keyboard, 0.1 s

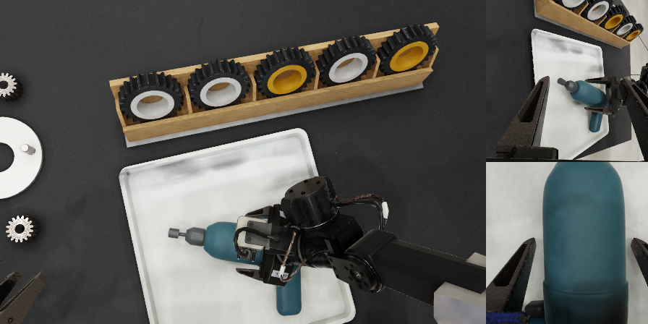R 81 701 -24, -60 80 0, 17 13 98, 85. L -203 517 -61, 45 44 78, 65 -76 6, 61. Camera 738, 11 98 16, 99 -11 0

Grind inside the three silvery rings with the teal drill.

R> r2 w1
